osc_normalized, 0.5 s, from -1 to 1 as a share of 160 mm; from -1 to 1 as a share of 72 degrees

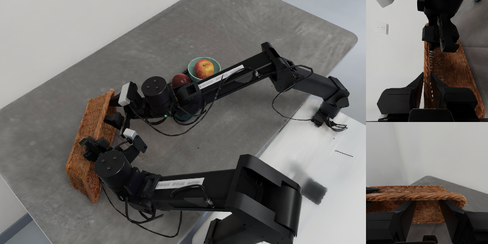R 461 265 179, 79 58 -22, 59 -81 0, 48. L 394 354 197, 96 -16 -24, -27 -21 -94, 14. Camera -29 486 814, 38 -44 -81, -75 -66 0

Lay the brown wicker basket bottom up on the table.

[-0.078, -0.052, -0.051, 0.002, -0.005, 0.000, -0.11, -0.077, -0.057, -0.079, 0.105, -0.144, -0.003, 1.00]
